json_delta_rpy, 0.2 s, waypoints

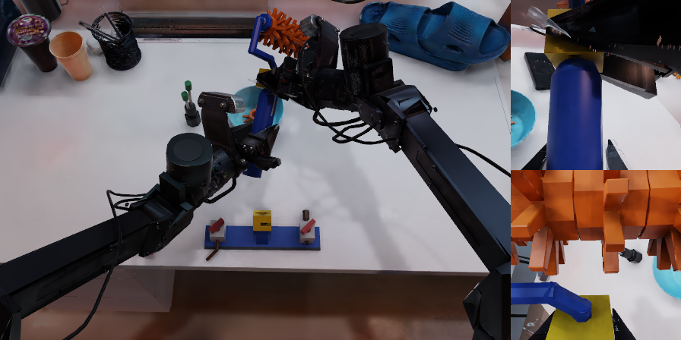R 484 12 250, 45 78 -43, 31 -59 -75, 34. L 422 20 207, 78 -57 -24, -44 -78 44, 32. Camera 17 -3 843, 46 5 -89, 5 -100 -3

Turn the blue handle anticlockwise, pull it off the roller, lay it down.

{"right": {"position": {"x": -1.0, "y": 0.9, "z": 0.7}, "rotation": {"roll": 2.2, "pitch": -0.5, "yaw": 1.8}, "grip": 0.26}, "left": {"position": {"x": -4.5, "y": 5.0, "z": 3.9}, "rotation": {"roll": -1.3, "pitch": 3.3, "yaw": -2.8}, "grip": 0.24}}
